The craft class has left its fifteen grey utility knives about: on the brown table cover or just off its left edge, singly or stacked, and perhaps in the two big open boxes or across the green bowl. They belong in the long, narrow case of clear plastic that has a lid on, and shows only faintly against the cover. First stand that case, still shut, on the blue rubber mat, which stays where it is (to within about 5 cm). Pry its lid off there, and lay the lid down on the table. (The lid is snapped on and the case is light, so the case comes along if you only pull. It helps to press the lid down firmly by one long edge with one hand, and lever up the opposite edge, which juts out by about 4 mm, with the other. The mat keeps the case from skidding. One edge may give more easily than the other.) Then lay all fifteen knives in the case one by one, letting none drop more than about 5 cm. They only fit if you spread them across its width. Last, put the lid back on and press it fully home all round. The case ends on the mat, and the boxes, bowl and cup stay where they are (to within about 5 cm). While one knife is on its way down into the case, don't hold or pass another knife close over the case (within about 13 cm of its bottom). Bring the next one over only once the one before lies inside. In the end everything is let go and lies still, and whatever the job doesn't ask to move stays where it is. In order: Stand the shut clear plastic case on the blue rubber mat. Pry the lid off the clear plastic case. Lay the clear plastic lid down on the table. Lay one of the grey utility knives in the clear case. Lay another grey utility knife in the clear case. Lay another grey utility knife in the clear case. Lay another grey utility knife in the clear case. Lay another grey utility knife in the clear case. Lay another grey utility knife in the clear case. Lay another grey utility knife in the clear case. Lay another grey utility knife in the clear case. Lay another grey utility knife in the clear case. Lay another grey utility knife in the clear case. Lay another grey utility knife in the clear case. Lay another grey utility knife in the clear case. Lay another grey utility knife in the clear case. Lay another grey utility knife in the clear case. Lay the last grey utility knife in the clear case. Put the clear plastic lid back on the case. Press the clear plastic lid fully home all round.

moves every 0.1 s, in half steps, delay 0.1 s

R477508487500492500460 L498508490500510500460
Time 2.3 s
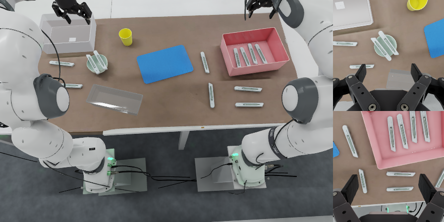C568 R596668427499600503600502493087e601618307 L394675427503600504600497491087e398621306

R451516474500486500460 L495516478500520500460
R430524459500478500460 L493522468500528500460
R418528449500474500473 L494524460502532500476
R418526443502472500489 L494522454504532500491
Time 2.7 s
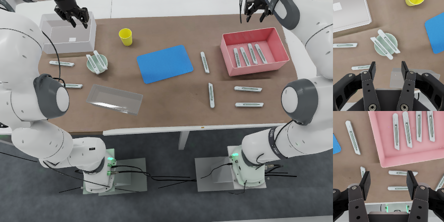C568 R590671425499600502600501498052e601618306 L394677426503600502598497482050e398621305

R420526441504472500500 L494520450504532500500
R422526439504472500500 L494518448504532500500
R424526439504472500500 L494520450504534500500
R424526439504472502500 L494520452506534500500
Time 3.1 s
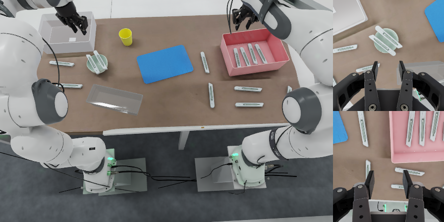C568 R577675418499600501599501511045e600617301 L393681420503600501594498466045e398620300

R424526441504472502500 L494522452506534500500
R424528443504472502500 L494522452506534498500
R422528443504472502500 L494522450504534498500
R420528443504472504500 L494522450504532498500
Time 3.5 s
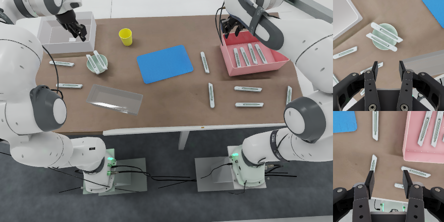C568 R565679411500600501597499524045e599617296 L391685415502600500587498450045e398619295

R420526443504472504500 L496522452506532498500
R420526443502472504500 L498522454506534498500
R422526443502474504500 L498522452506534498500
R420526443502474504500 L500522452506534498500
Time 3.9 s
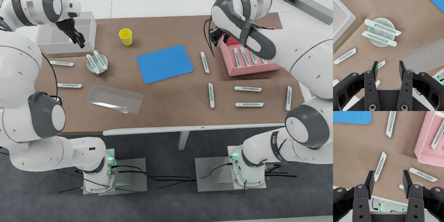C568 R553683404501600501593499536045e598617294 L390689409502600499577498436045e399619290

R422526443502474504500 L500522452506534498500
R422526443502472504500 L500520454506534498500
R422524445502472506500 L500520454506534500500
R422524445502472506500 L500520454506534500500
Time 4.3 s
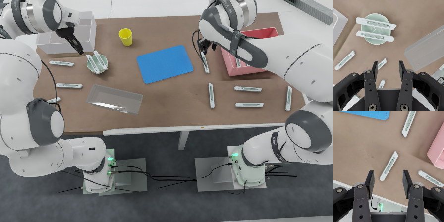C568 R541687397501600500588499548045e598617292 L389692403502600499565498424045e399619285

R422524445502472504500 L500522454506534500500
R422526445502472504500 L498522454506534500500
R422526447502474504500 L498522454506534500500
R420528449502474504500 L496520454506536502500
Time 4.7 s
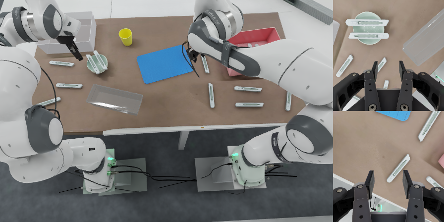C568 R529691390501600501581499559045e597617291 L388696398503600498552497414045e399619280

R420528451500474504500 L496520454506536502500
R418530453500472504500 L494520454506536502500
R416532454498472504500 L492520454506536504500
R414534456498472504500 L492522454508536504500
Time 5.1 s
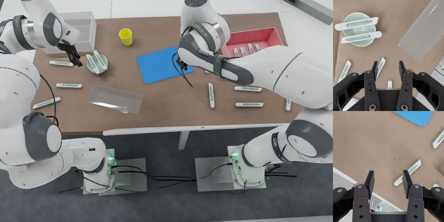C568 R518694382501600502573498568045e595617291 L387700392503600498536497407045e399619275

R414534456498472504500 L492522454508536504500
R412532458498472504500 L494522454508536504500
R412530458496472504500 L494520454506536504500
R410528460496472504500 L494520456506536502500
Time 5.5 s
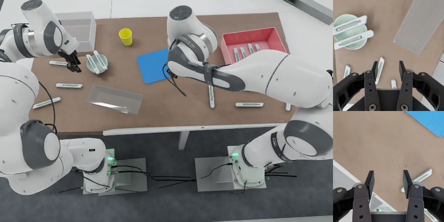C568 R506699375501600502564498577045e593618293 L386704387502600498520497402045e398620270

R408526462498472504500 L494520456506536502500
R405526464498472502500 L492520460508536502500
R407526464498472502500 L494522460508536504500
R407524466500472500500 L496522462508536504500
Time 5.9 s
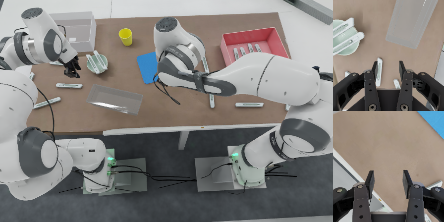C568 R494704367500600500554500584045e589618297 L385708381502600497503497400045e398621266

R409524470500472500500 L498520464508536502500
R407526472500472500500 L497520468508536502500
R407526472500470500500 L497520470506536502500
R407528472500470500500 L497526470506528502500
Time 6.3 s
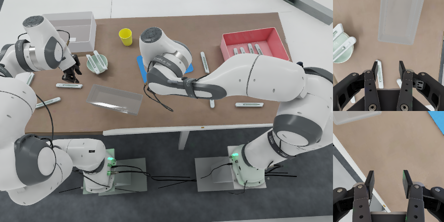C568 R482708360500600499543501590045e584620301 L384711377501600497486497401045e397622262

R405530470502468500500 L497534470506520502500
R411540472502472500500 L499542474508512502500
R415550474500474500500 L499548478508508502500
R435564485500482500500 L501550484508506502500
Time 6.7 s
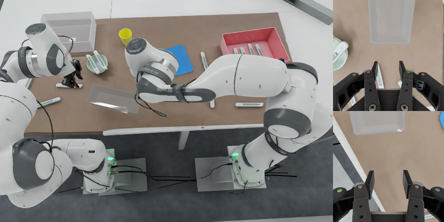C568 R471713354500600500531500595045e578622307 L383717374501600497478497402045e396622259

R452570496500488502500 L503546488506506502500
R468560505500494502500 L502534494506504500500
R480552507 L502530496506504500500
R488544505 L500526500506504502500
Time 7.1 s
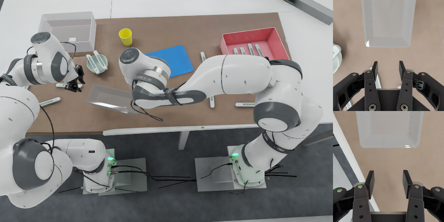C568 R465723352500600498525502597045e573625312 L383724372501600498478498403045e396623259

R492538504 L502526502506504502500
R496534502 L502526502504504502500
R496532502 L502526502
R496528502 L500524504
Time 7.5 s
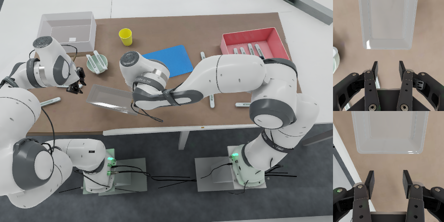C568 R464728352500600498524502597045e571626314 L384728371501600499477499403045e396623259

R496526502 L500524506
R496526504 L500524506
R496526504 L500524506
R496522504 L500520506
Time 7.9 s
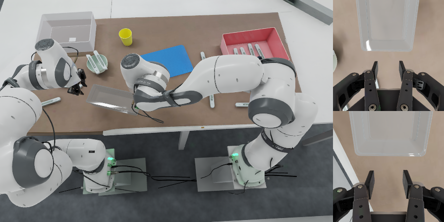C568 R464731352500600498524502597045e571627315 L384731371501600499478499403045e395622260

R498516504 L500514506
R498510504 L500508506
R498506504 L500504506
R498506504 L500504506
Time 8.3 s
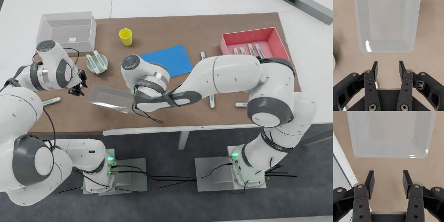C568 R464733352500600497523503597045e570627316 L384732371501600499477499403045e395622261

R498506504 L502504506
R498506502 L502502502
R498504502
hold
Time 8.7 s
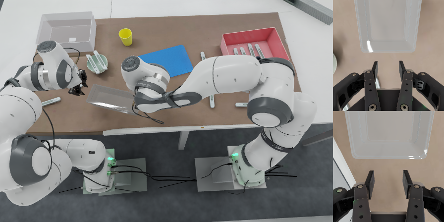C568 R464733353500600499524501597045e570627316 L384733372500600500475500403045e394622261

hold
hold
hold
hold
hold
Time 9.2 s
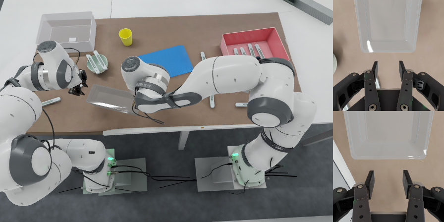C568 R464734353500600500525500597045e570627316 L384733372500600500476500403045e394622261

hold
R498514498 L500514500
R498528498 L500528500
R498540498 L502540500
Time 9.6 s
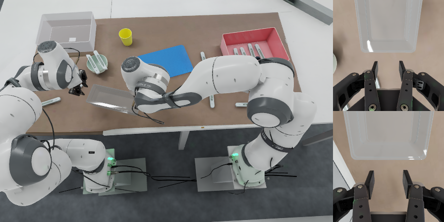C568 R464734353500600500524500597045e570627316 L384733372500600500476500403045e394622262

R500546498 L502548502
R498542500 L502548502
R496536502 L504546502
R492522502 L508532500
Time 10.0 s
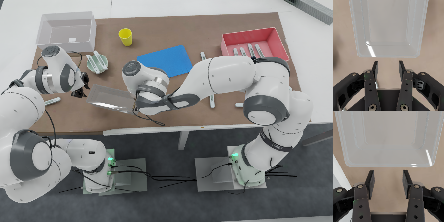C568 R463741353500600499524501597045e568629318 L384739372500600501476500403045e394621264

R490510504 L510518498
R486502503 L514508499
R482496505 L516502499
R478494507 L516500499
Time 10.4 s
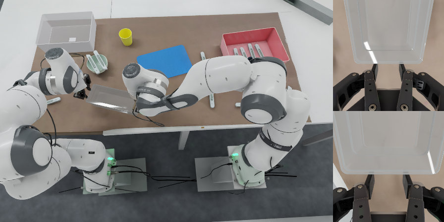C568 R463743352500600500524500597045e567630319 L385743372500600500476500403045e394621267

R476494507 L518500497
R476496509 L520500495
R476496509 L522500495
R476494507 L522500493
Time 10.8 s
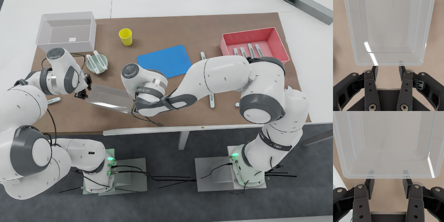C568 R461743353500600500524500597045e566631319 L386743372500600500476500403045e394621267

R476494507 L522500493
R476492507 L522500493
R476492507 L522500493
R474482507 L522488493
R474470507 L522478493
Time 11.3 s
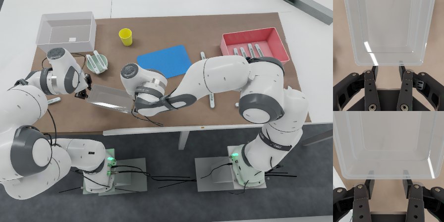C568 R462744353501600500524500597045e566631319 L387743372499600500476500403045e394621267

R474446509 L522454495
R474426511 L522432495
R485418525500494504500 L530426497498494498500
R498418540500488506500 L542430498498490498500
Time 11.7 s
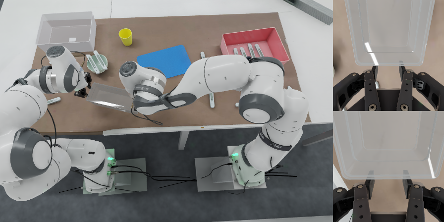C568 R462741354503600500525499597045e566631319 L387739373499600501476501403045e394621265

R512430559500480508500 L552450498498482496500
R521444571498474508500 L560466497496478496500
R527458575496472508500 L568480499496476494500
R529468573494472508500 L574486501494476492500
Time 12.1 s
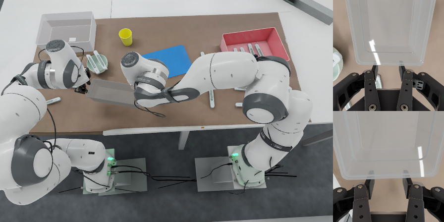C568 R466735363504600502516497599045e569629319 L389732375496600502484502401045e395622262

R529472571494474508500 L578488503494476490500
R527472567494474508500 L580490505494476490500
R527472565494474508500 L582492509492478490500
R525470565494474510500 L582496511492478490500
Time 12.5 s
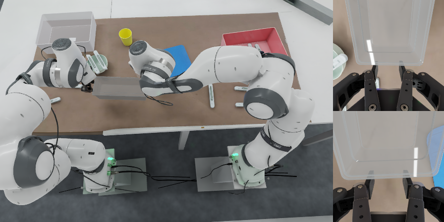C568 R474734375504600502504498600045e571629322 L396731376496600503498503400045e396622263

R523470567494474510500 L581496515492478490500
R521470567496474510500 L581498517492478492500
R515470563496474510500 L577496517492480492500
R510472554494476510500 L571496517492482492500
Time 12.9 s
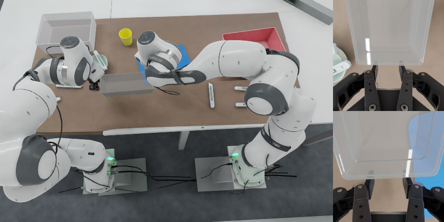C568 R481734386505600502492498600045e574629324 L403731378496600503510503401045e397621265

R502474546494480510500 L565496517494484492500
R491478528494484510500 L552496512494490492500
R487482521494486510500 L548494510494492492500
R483484515494488510500 L544494510494492490500
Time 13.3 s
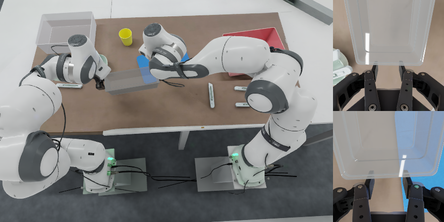C568 R486732394504600503484498599045e575629325 L409731380496600502518503402045e398620268

R483486517494488510500 L544494512494492490500
R483486517494488510500 L544494512494492492500
R481488515492488510500 L544494512494492492500
R483490515492490508500 L542494512494492492500
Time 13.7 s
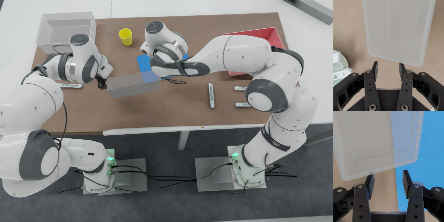C568 R487732397504600503480498598045e576629326 L411731380497600502521503402045e398620269

R481490513492490508500 L540492512494494492500
R482490511492490508500 L538492512494494492500
R480490505492492508500 L536492509494496492500
R478488499492494508500 L534494507494496492500
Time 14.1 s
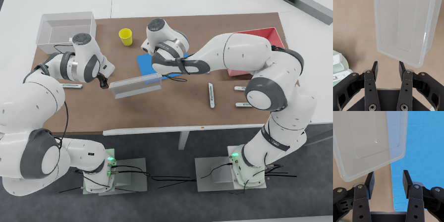C568 R488732400503600503478498597045e576630327 L413731381496600502523503403045e399620270

R478488495492494508500 L532494507494498492500
R476488493492494508500 L530494505494498492500
R476488493492494508500 L530494505494498490500
R476488493492496508500 L530492505494498490500
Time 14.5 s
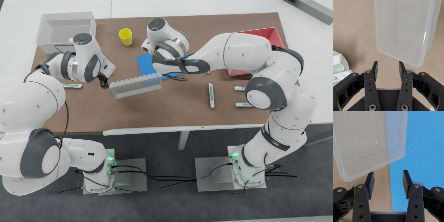C568 R489732401503600503477498597045e576630327 L413731381496600502524503403045e399620270

R476490491492496508500 L528492507496498492500
R472492489494498506500 L524494509498500494500
R473494485494498506500 L522496509
R471494483494500506500 L520496507
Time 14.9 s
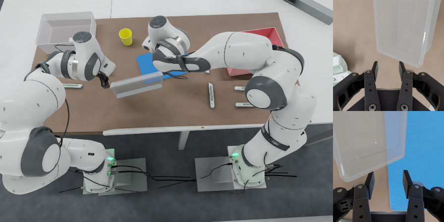C568 R489731402503600502475498597045e576630328 L414731381498600500525501403045e399620271

R471492483494500506500 L520496507
R471492483494500506500 L520494507
R471492483496500506500 L520494507
R471492483496500506500 L520494507
R471494483496500506500 L520494507
R471494483496500506500 L520494507
R471494483496500506500 L520494507
R471494483496500506500 L520494507
R484492505496492506500 L538494512500494494500
R495492530494484506500 L555494518500486494500
R506494552494478506500 L571494525500478496500
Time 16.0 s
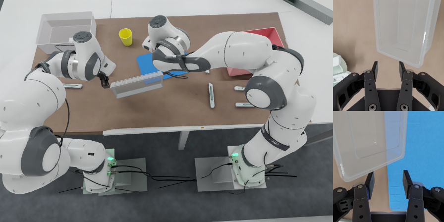C568 R490731403503600502474499596045e576630329 L415731381498600500526500404045e399620272

R511496567494476506500 L581496529500476496500
R511498571494474504500 L583498531500474496500
R509498570496474504500 L583498533500474494500
R507498568496474504500 L583496535500472494500
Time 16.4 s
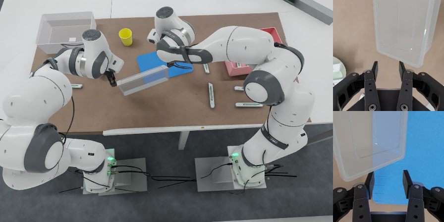C568 R495731414501600501462499593045e578632333 L424731383498600500538501407045e401619275

R507496568496474502500 L583496537500472494500
R509496566498472500500 L584494540500472494500
R509496566498472500500 L586494542500472494500
R509498566498470500500 L588494544500472494500
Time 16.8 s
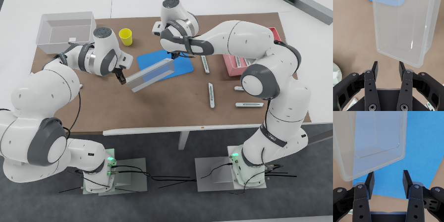C568 R500731427500600501450499587045e578636339 L434731386498600500550501413045e403619281

R509498566496470500500 L590494546502472494500
R509498566496470500500 L590494550502470494500
R507498566496470500500 L590492552502470494500
R507500566496470500500 L590494556502470496500
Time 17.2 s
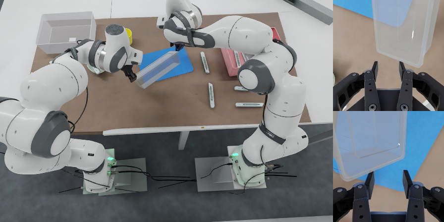C568 R505731439500600502438498579045e579641345 L445731389498600499562501421045e405619287

R507500566494470498500 L590494560502470496500
R504508558494470498500 L582502559502472498500
R500516552494472498500 L572508561502474498500
R493528530494480500500 L546520558504482500500
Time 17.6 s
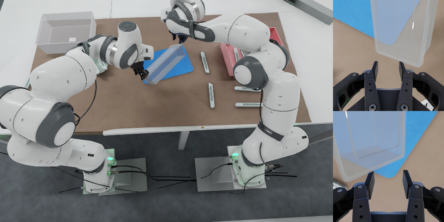C568 R509731452500600502427498569045e578649352 L459731392500600498573498432045e407620295

R492536512494488500500 L526532555506490500500
R490536494494494498500 L508534552506496500500
R491532484496496498500 L500534550508498500500
R489524482 L498526550510500500500
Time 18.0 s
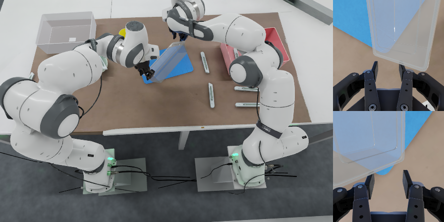C568 R510736457499600501424499565045e577655356 L464735393500600495577497436045e409621301

R489520482 L496520550512500501500
R489522482 L496522548512500501500
R489528480 L496526548512500501500
R489534480 L496534548512500501500
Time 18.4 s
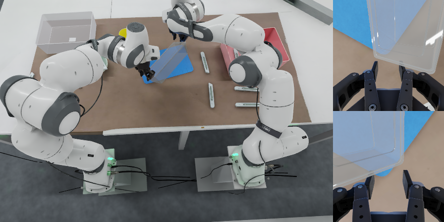C568 R510738457499600501424499565045e577656357 L464737393500600495577497436045e409621303

R489538480 L496538548512500499500
R491532478 L494534546510500498500
R491524478 L492526544510500498500
R501520484 L487520535510500498500
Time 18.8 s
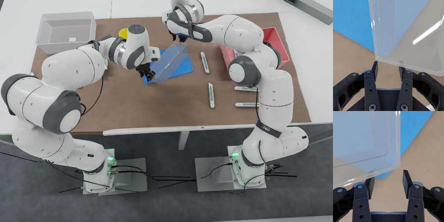C568 R509740458499600501424498565045e577657358 L464739394499600495577497437045e409622304

R506518490 L481520527510500498500
R506518490 L481520527510500498500
R510518496 L475520521510500498500
R514518501 L471520517510500498500
R518518505 L467520513510500498500
R518518507 L468520511510502498500
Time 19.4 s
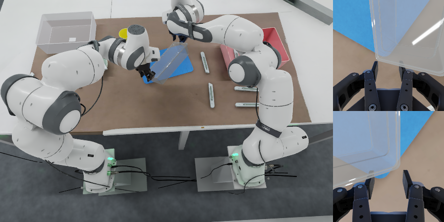C568 R510740458499600501424498565045e577657358 L464740394500600496577498437045e409622303

R522516511 L464516506508502500500
R521508515 L460508500
R521500517 L458504498
R519496513 L460500500
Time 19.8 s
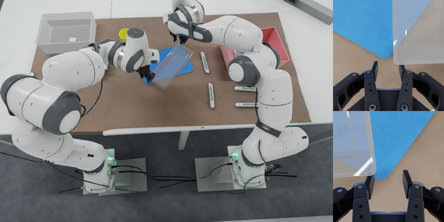C568 R511743459499600500424499565045e577658359 L464742393501600498577498437045e409622303

R518494507 L460498502
R516496503 L462496504
R516496501 L462496504
R516496501498496496500 L462496504
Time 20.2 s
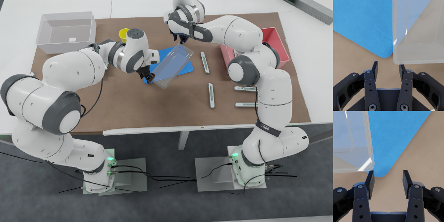C568 R511743460498600501424498565045e577659359 L463742393501600498578498437045e409621303

R516496501498496496500 L464496502
R514496501 L472496501
R510498500 L484496501
R506500502 L496498500
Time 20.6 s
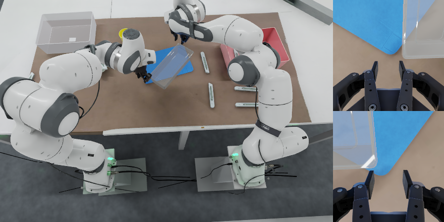C568 R512742460499600500423499564045e577659359 L459742394500600500577500437045e408621301

R504502502
L504502502
L504504502
L504504502
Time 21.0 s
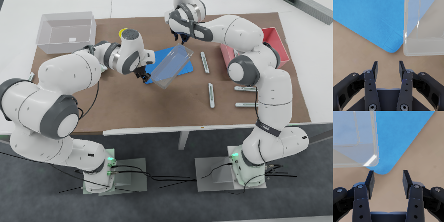C568 R513742460499600499423500564045e577659359 L458742393500600500577500436045e408621300

L504504502
L504504502
L504504502
L504504502
L504504502
R508498490 L516504495
R517498481 L529502487500498500500
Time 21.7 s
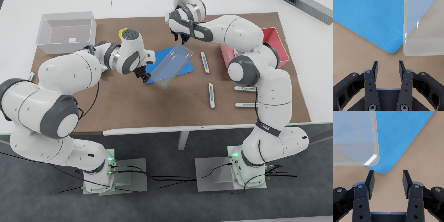C568 R513743460500600500423500563045e577659359 L458742393500600500577500436045e408621300

R525498471500498500500 L537502480
R536498463 L541500476500494500500
R540494458502496500500 L541500474500492500500
R542492452 L539500474500490500500
